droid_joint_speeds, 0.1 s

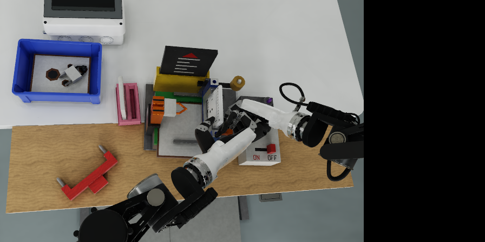R joints 87 -22 -37 100 -11 -29 -7, 330 -24 116, -34 88 -33, 94 31 -13, 16, tips -109 118 150, -123 161 166, -106 114 121, -122 112 104, -143 110 95. L joints -10 11 -38 -106 -123 -2 -15, 344 9 164, 72 1 -69, -3 -100 -4, 20, tips 48 115 186, 51 172 197, 52 125 145, 71 129 131, 93 133 126. Camera 153 203 774, 29 -17 -94, -4 -98 17

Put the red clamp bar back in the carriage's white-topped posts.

[0.00, 0.00, 0.00, 0.00, 0.00, 0.00, 0.00, 1.00, 0.000, 0.000, 0.000, 0.000, 0.000, 0.000, 0.000, 0.000, 0.000, 0.000, 0.000, 0.000, 0.000, 0.000, 0.000, 0.00, 0.00, 0.00, 0.00, 0.00, 0.00, 0.00, 0.73, 0.000, 0.000, 0.000, 0.000, 0.000, 0.000, 0.000, 0.000, 0.000, 0.000, 0.000, 0.000, 0.000, 0.000, 0.000]
